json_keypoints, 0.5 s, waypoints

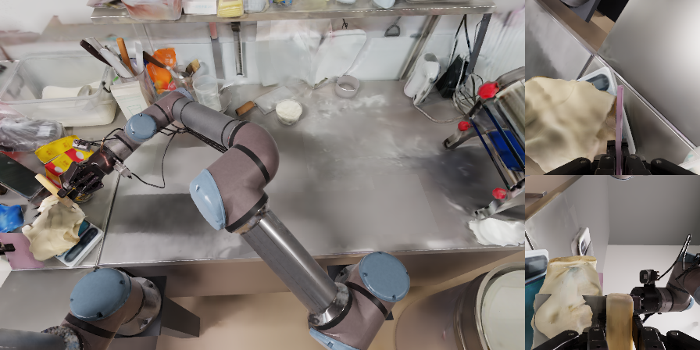R 282 509 179, -76 65 -9, -7 5 100, 28. L 149 662 123, 35 -40 -85, -53 66 -53, 7. Camera -143 -31 923, 53 -3 -85, -6 -100 0
{"right": {"points": [372.7, 431.3, 189.2, 283.7, 508.0, 154.7, 280.3, 510.4, 202.8]}, "left": {"points": [106.8, 710.6, 225.1, 141.2, 671.5, 116.1, 155.8, 653.4, 130.6]}}

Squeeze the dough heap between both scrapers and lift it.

{"right": {"points": [372.2, 433.0, 180.7, 282.2, 510.4, 160.3, 280.8, 511.5, 180.6]}, "left": {"points": [106.3, 710.2, 221.0, 142.7, 668.5, 114.1, 153.6, 655.1, 124.9]}}
